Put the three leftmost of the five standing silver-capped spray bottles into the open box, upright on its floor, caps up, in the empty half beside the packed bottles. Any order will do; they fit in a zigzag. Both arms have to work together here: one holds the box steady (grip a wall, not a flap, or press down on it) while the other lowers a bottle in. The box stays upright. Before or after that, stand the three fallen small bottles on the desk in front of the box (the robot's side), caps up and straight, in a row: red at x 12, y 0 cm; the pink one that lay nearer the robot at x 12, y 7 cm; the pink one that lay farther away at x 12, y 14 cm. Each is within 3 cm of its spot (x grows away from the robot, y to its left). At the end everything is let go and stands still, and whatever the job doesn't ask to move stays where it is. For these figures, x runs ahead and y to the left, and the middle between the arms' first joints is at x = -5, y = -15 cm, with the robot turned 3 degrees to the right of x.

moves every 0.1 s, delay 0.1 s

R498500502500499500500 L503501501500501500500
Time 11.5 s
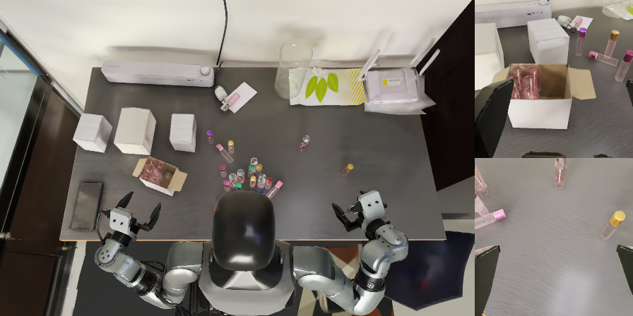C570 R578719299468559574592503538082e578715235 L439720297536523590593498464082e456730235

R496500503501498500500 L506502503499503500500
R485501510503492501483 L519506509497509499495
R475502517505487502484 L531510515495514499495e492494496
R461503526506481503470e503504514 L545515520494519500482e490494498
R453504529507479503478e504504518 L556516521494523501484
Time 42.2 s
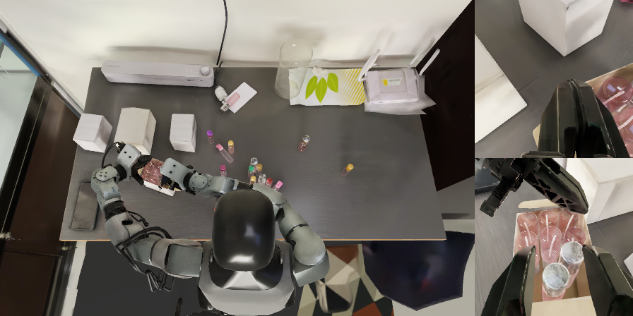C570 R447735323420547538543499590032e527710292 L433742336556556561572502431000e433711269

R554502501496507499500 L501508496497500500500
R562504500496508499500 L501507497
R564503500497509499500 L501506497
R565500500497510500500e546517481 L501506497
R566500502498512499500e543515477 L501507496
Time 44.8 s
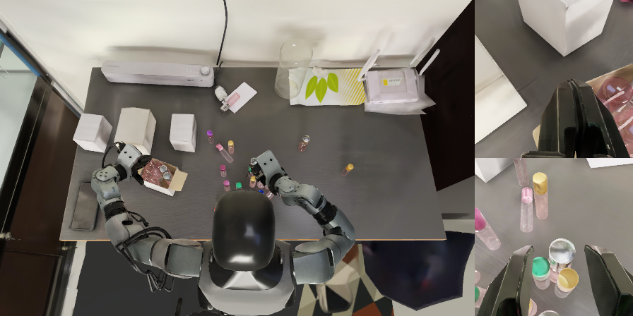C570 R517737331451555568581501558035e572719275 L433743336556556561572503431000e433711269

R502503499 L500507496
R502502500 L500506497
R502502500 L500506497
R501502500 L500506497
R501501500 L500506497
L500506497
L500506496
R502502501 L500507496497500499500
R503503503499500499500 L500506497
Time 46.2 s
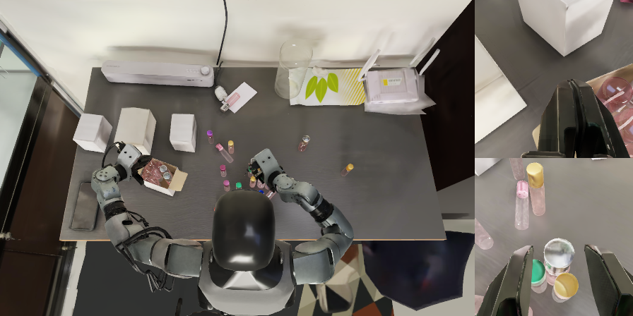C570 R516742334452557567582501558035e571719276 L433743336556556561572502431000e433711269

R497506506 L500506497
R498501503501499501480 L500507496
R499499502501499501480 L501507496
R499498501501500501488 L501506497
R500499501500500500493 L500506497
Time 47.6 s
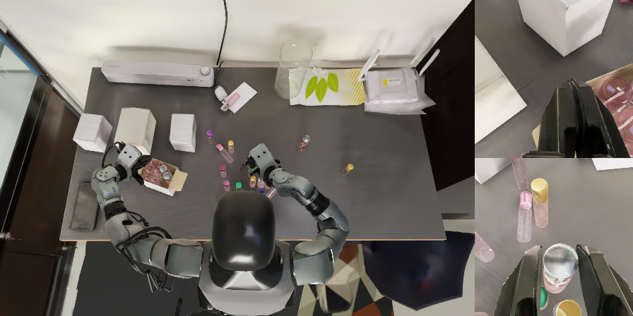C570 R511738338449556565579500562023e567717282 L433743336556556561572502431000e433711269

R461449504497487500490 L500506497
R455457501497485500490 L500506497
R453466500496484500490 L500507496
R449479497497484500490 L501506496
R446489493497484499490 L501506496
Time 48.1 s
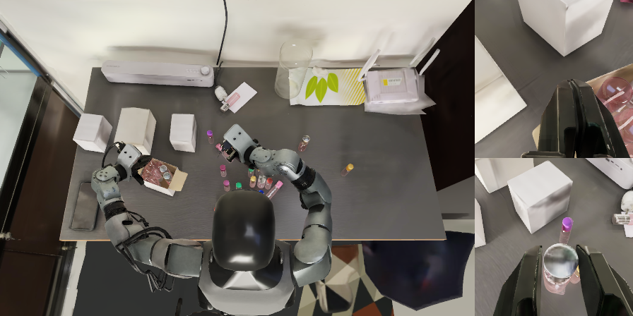C570 R491716339435555552563500578023e553704297 L433743336556556561572502431000e433711269

R444496490498485500490 L500506497
R443497489499486500490 L500506497
R442501485500488500490 L500506497
R442503483501489500490 L500506497
R442507479501492500490 L501506497
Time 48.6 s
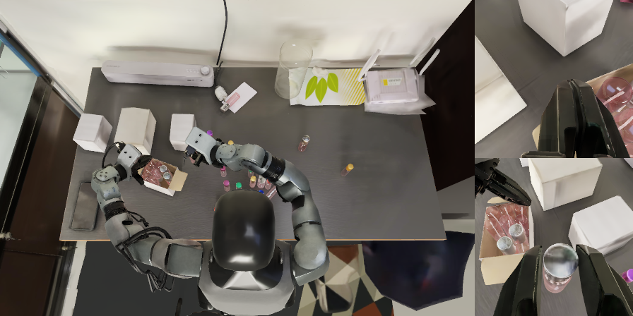C570 R465714331425557534542502591022e537696301 L433743336556556561572502431000e433711269

R442509476502493500490 L501507496
R448511477502496500490 L501506496
R455511480 L500506497
R471507488 L500506497
R484504496 L500506497
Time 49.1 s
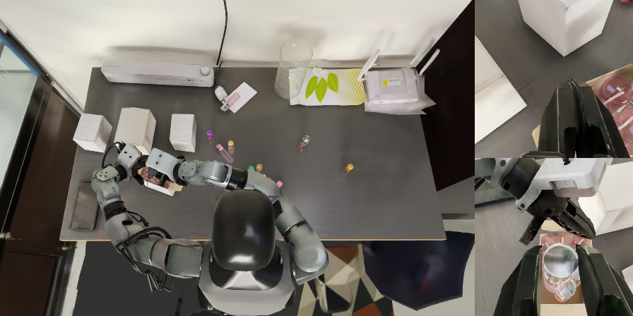C570 R441718318422557526533502595022e519694295 L433743336556556561572502431000e433711269

R496500503 L500506497
R498499501 L500506497
R499498501 L500506496
R499498501 L501506496
R499498501 L500506497
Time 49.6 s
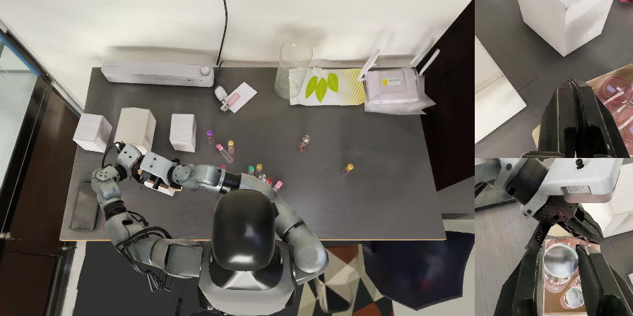C570 R439720318423557528534501594022e516694293 L433743336557556561572502431000e433711269

R499498501 L500506497
R499498501 L500506497
R499498501 L500506497
R499498501 L500506497
R499498500 L501506496
R499498500 L500506496
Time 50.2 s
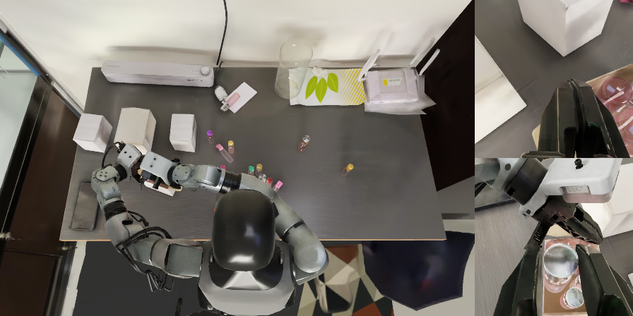C570 R439720318423557528535501594022e516694293 L433743336557556561572502431000e433711269

R499498500 L500506497
R499498500 L500506497
R499498500 L500507496
R499498500502498501490 L500506496
R500498500502498501490 L500506497
R501500499 L501506497
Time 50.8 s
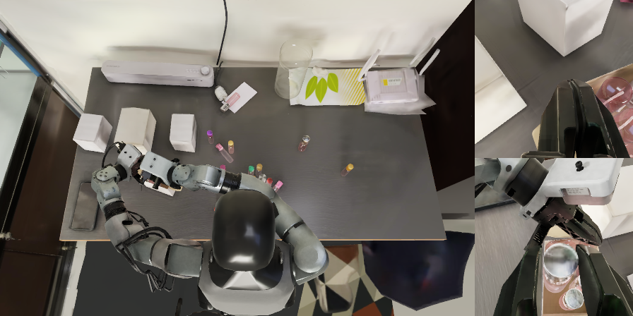C570 R439719318422556528534500594022e516694293 L433743336556556561572502431000e433711269

R501504500 L500506497
R501510501 L500506497
R501515502 L500507496
R501523501 L500507496
R500526500 L500506497
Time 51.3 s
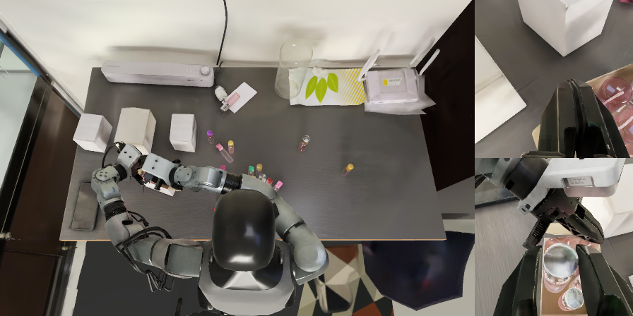C570 R439723318422556528533500594022e517696293 L433743336557556561572502431000e433711269

R499528499 L500506497
R499529499 L500507497
R500529500 L500506497
R499528499 L500506496
R499523500 L501507496
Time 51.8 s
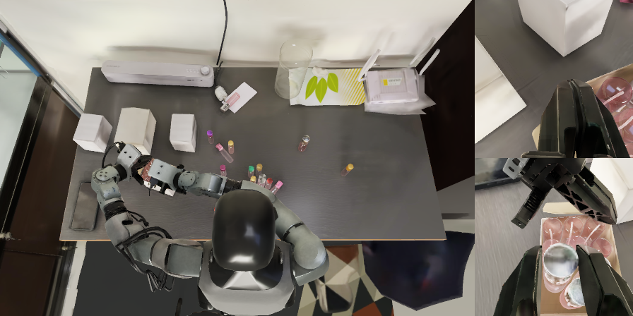C570 R440735318422556528534500594022e518702291 L433743336557556561572502431000e433711269

R499519499 L500506497
R500512500 L500506497
R499507499 L500506497
R499503498499500500514 L500506496
R499502497499500500509 L500507496
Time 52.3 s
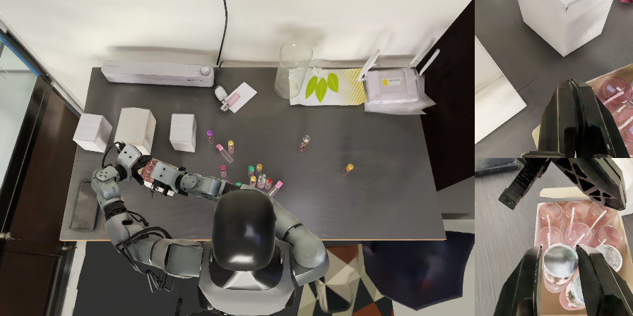C570 R440741319422555528534499594022e517705289 L433743336557556561572502431000e433711269

R499501497499500500506 L500507497
R499502497 L500506497
R499502498 L500507496
R499502498 L500506497
R499501498 L500506497
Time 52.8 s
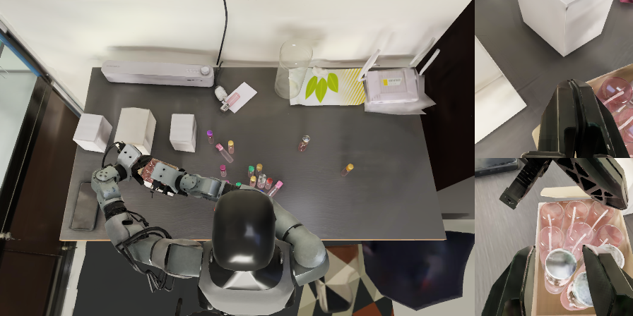C570 R440741319422556529534499594032e517705289 L433743336557556561572502431000e433711269

R499500498 L500507496
R499500497 L500506497
R499500497 L500506497
R499500497 L500507496
R500501498 L500506496
R500502499 L500506497
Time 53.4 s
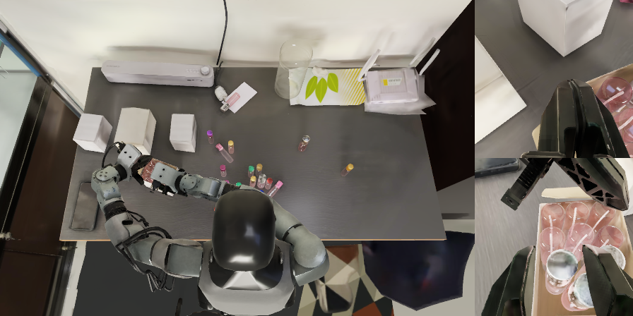C570 R440741318422555528534499594032e517705289 L433743336557556561572502431000e433711269

L500506497
L500506497
R499500498 L500507496
R499500498 L500507496
R499500498 L500506497
L500506497
L500506497
L500507496
R502495500 L500502497
R504490501 L500498498499500500500
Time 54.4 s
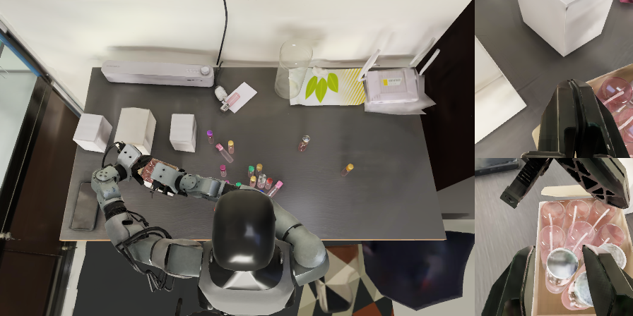C570 R440741318422556528534500594032e518705289 L433743336557556561572502431000e433711269

R521485506495503499500 L501485501501501500500
R537483514491506498500 L501473503503501500500
R555487518486509498500 L503468504504502503500
R562494517482510498500 L506465507506502506500
R566499518480512498500 L515471506503503518500
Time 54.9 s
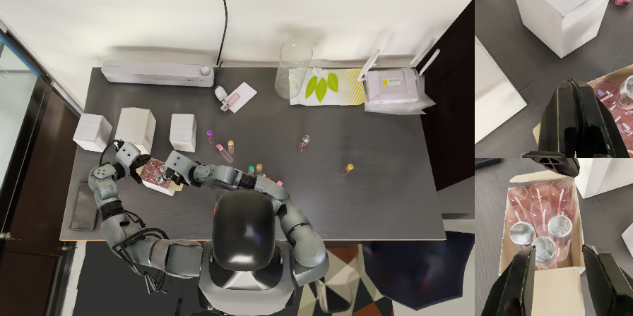C570 R454737325426561528542509590032e528705295 L433738335555559559571503430000e431707267

R565500519479513497500 L522474506501504528500
R563503518478515496500 L531475505501508537500
R562506519478516494500e521493504 L534479503501510542500
R556510517481516492505e513492504 L533483500501514544514
R552513517485515489505 L531489496501516544507
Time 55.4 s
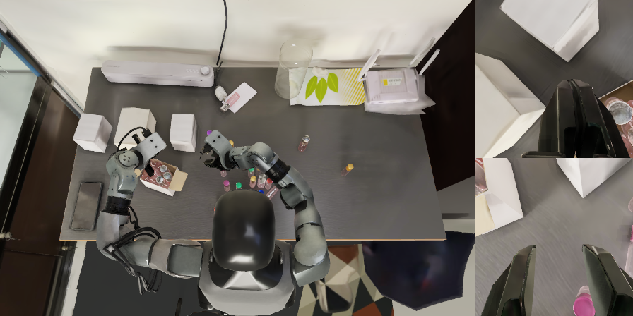C570 R482739334437574523562529573032e542705299 L444727337529579554555533423001e429698268

R543515516495512485500 L527498491500519542507
R535516514502508483500 L524502488500521542500
R523516510508503484500 L522504488501525540508
R516517508510501485500 L522504488502529538506
R508514506508500490500 L522504487502533536509
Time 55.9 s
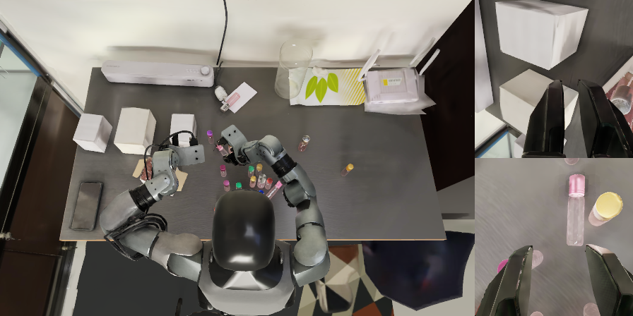C570 R496746339457586528575518563036e544703299 L457725334495586551501551414012e432691278

R502509505505499495500 L525503487502537534506
R502505505503500498500 L525503487502542531509
R502503503 L526504486502545529506
R502500502 L525505484501548527508
R502500501 L527506484500551525506
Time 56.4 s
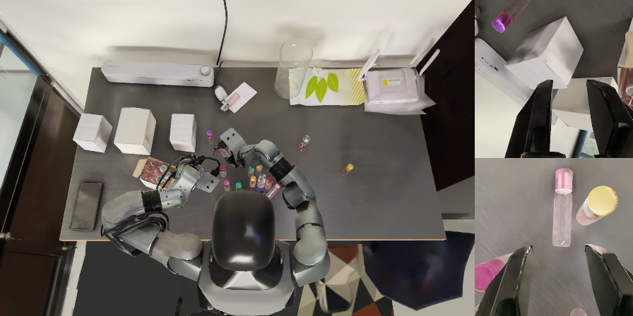C570 R497749340461586533576509565036e544705299 L467728328487582556434535434025e433689280

R502499501 L525509482498552523508
R502499502e504494502 L526511481496554522506
R502499502e504494503 L523514479495555520506
L520516478494555520500
L516519476492555520500
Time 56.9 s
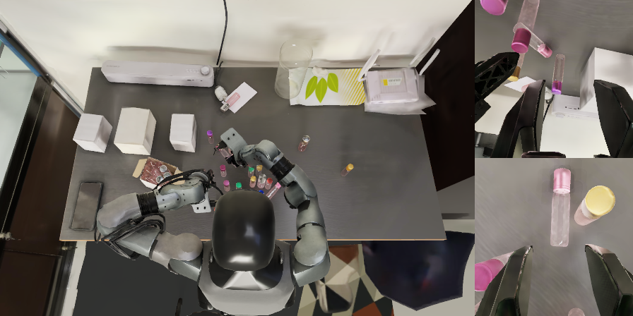C570 R497749340462586533575509565036e544704299 L477734319506584554400506501035e432686278

R502498503 L516520475491556520500
R502498503 L513522475489556519500
R502499502 L511523475489556519500
R501499501 L507524475489556519500
R501499501 L505524476489555520500
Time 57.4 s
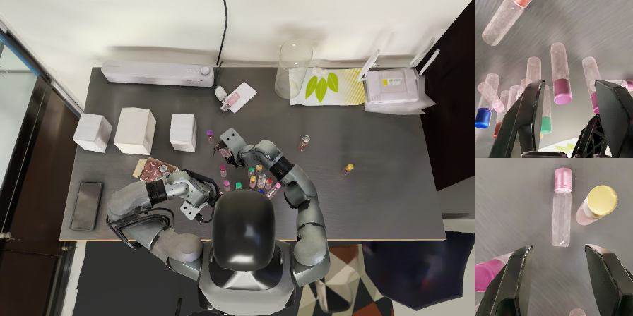C570 R497750340462586533576509565036e544704299 L486744308520594527436492576036e438689286

R501499501 L503522481491550518500e532520528
L503519486493544516500e532520524
L499512495497529511500
L499505502501517508500
L498501504502507504500
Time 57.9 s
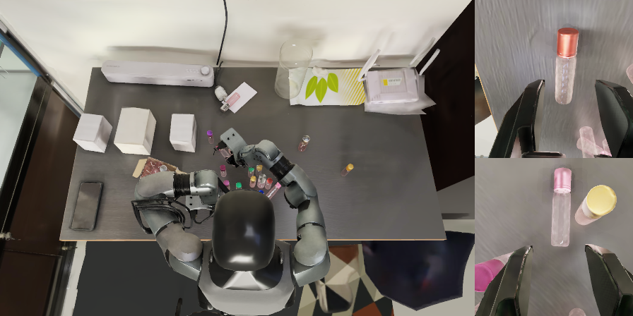C570 R497749340462586533576509565036e544704299 L489753298509600501497499600036e449696297

L499499503501504502500e503493503
L498498504e500492501
L500497504
L501498503
L501497503
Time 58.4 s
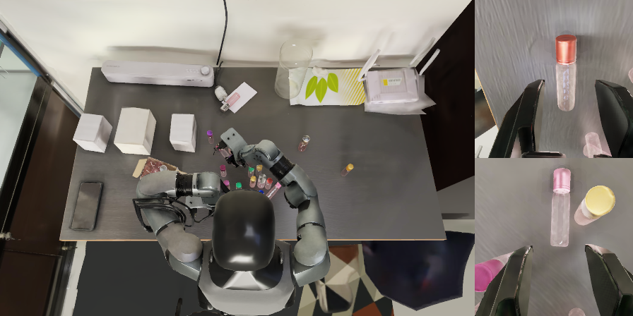C570 R498749341462586533576509565036e544704299 L489754298507600501501499600036e450695297

L501497504
L501497504
L501497504
L501497504
L501497504
L501497504
L501497504
L501498504502498499500
L501499504501497498500
L501504502501496498500
L502509503e500495501
L502514504e503496502
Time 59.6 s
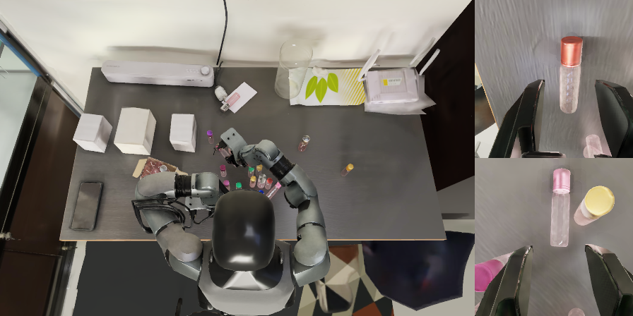C570 R498749341462586533576509565036e544704299 L489755297508600500498500600036e449696297

L501517504501500500500
L500517503
L501514505
L501509506
L501504505e504494503
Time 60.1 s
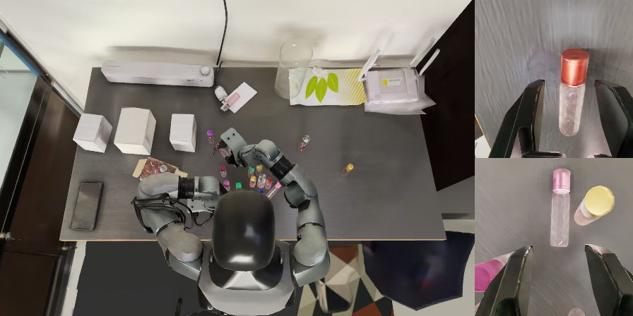C570 R498749341462586533576509565036e544704299 L489762297509600500497501600036e450697297

L501500505502500501475e504492504
L500499503501500501475
L500499501500500500485
L500498502501500500493
L500498503501500500493
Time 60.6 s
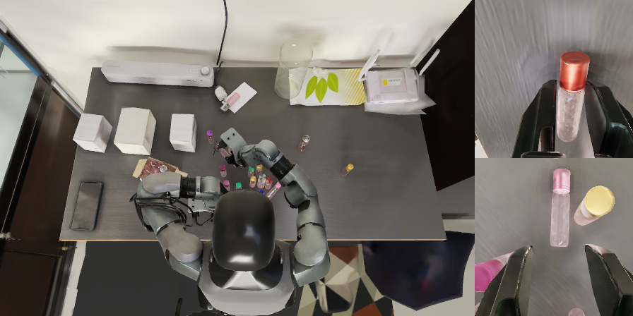C570 R498749341462586533576509565036e544704299 L489763298509600500497500600019e451696298

L499498503501501501493
L500498502
L499498503
L500495503500498500490
L499491502499496499490
L498482500493486495504
L499473499488478492500
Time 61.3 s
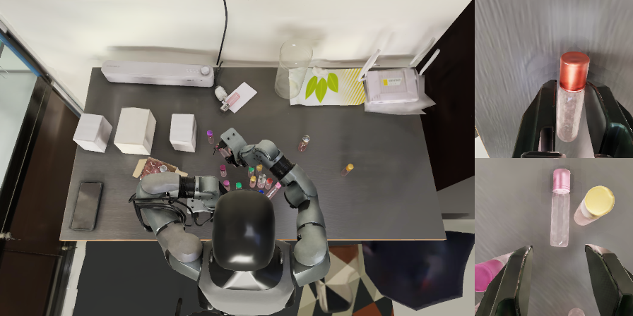C570 R498749341462586533576509565036e544704299 L489763297509600499495501600018e450696297

L500475495481468486500
L501481494477463483500
L500488495474459480500
L502489498473459478500
L502490500473458476500
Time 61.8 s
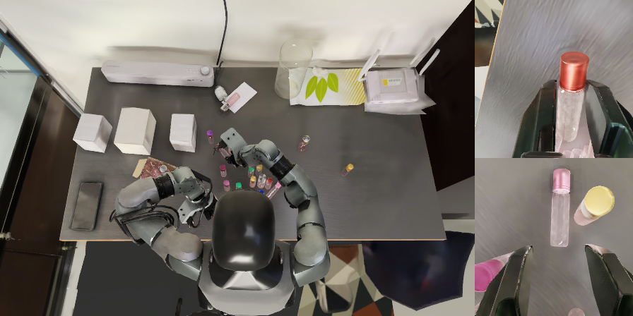C570 R498749341462586533576509565036e544704299 L486756294531593481454532582018e439692288

L502488502472458475490
L501488504472457474504
L500487505471457474500
L498488506471457473500
L497487507471458472490
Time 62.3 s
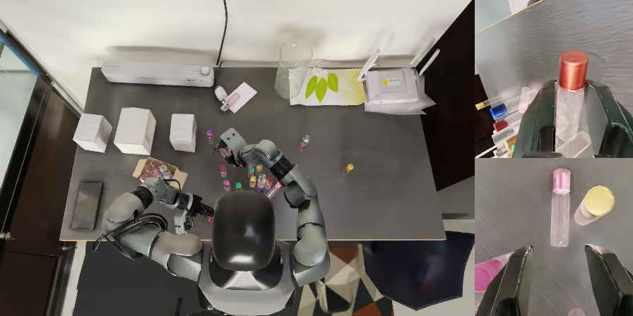C570 R498749341462586533576509565036e544704299 L484754292577561482441580512018e432694277

L495487509471458472490
L493487510471458472504
L493487510472458471500e497517484
L492487509472459471500e497518482
L491486513474459471500
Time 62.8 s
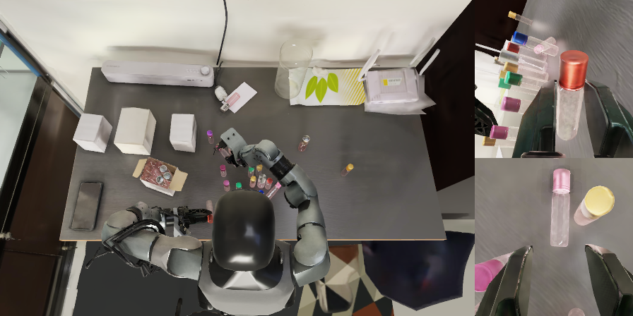C570 R498749341462586533576509565036e544704299 L482752291595523519490585449018e430700270

L490484516475460471500
L489486513475461471500
L488489510474462472500
L488489509475464472500
L487490508475464472500
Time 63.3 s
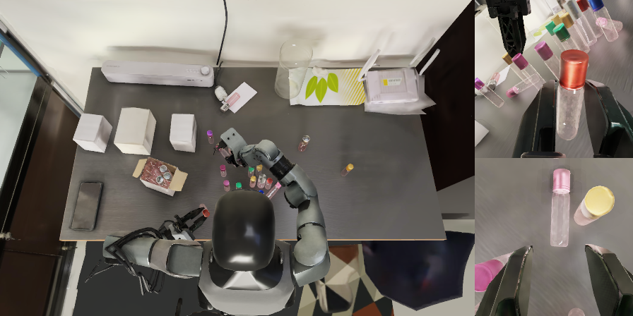C570 R498749341462586533576509565036e544704299 L478747294575502566555552435018e430706263

L487490507476466474500
L487491507477468475500
L489494506482475480500
L491497504486481484500e499502489
L495502501492489490500e500503490
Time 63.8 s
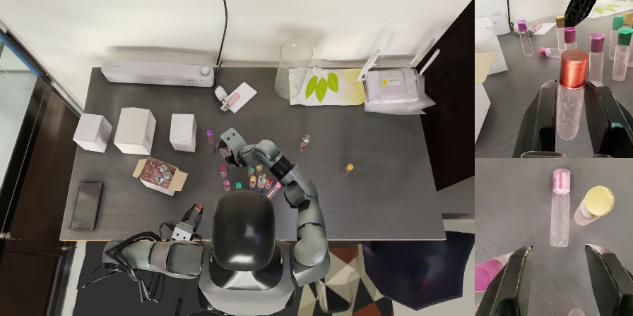C570 R498749341462586533576509565036e544704299 L473744297540506592591510460018e430708259

L498503502496495494500
L501501504500499497500
L499501501
L500499500
hold
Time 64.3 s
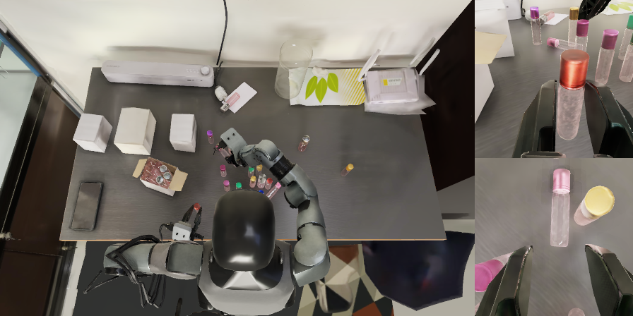C570 R498749341462586533576509565036e544704299 L472745297533509594594502466018e431709257

hold
R501501501 L501499500
R502502502 L501500499500500497500
R500508503 L500504499
R500513503 L500507500
R498518504 L500510500
R496521502 L500512500500500500500
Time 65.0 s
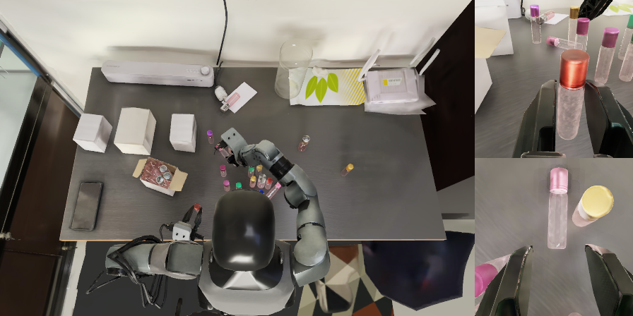C570 R498751342462586533576509564036e544704299 L472747297533508594594501467018e431711257

R497524502 L500512500
R498524503 L499510500
R498523503 L499507500
R499521502 L499504500499500500490
R500515501 L500502500499500500524
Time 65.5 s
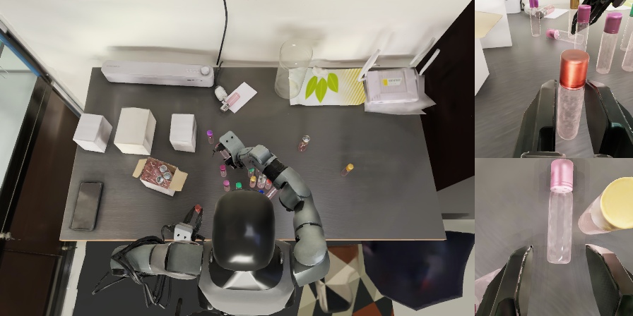C570 R496760343461586533576509564036e540706298 L472751297533508594594501467018e433714257

R500510500 L500502499499500500524
R500507499500500499476 L500501499500500500518
R500505498500500499476
R500503499500499499485
R500503498500499499494
